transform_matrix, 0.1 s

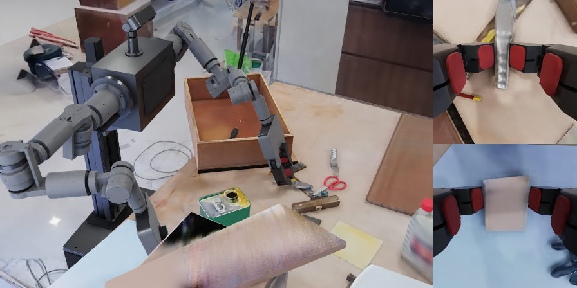R 353 -517 31, 21 13 -97, 53 -85 0, 69. L 619 87 19, 37 0 -93, 0 -100 -1, 4. Camera 867 -1475 1277, -28 78 -56, 94 34 0
right matrix: 0.823 0.530 0.205 0.353 0.515 -0.848 0.126 -0.517 0.241 0.002 -0.971 0.031; gripper: 0.069
left matrix: 0.929 -0.001 0.370 0.619 -0.003 -1.000 0.005 0.087 0.370 -0.006 -0.929 0.019; gripper: 0.004

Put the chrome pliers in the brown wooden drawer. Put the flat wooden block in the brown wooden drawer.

right matrix: 0.823 0.529 0.206 0.353 0.513 -0.849 0.127 -0.516 0.242 0.001 -0.970 0.050; gripper: 0.058
left matrix: 0.927 0.000 0.374 0.619 -0.001 -1.000 0.001 0.088 0.374 -0.001 -0.927 0.039; gripper: 0.000
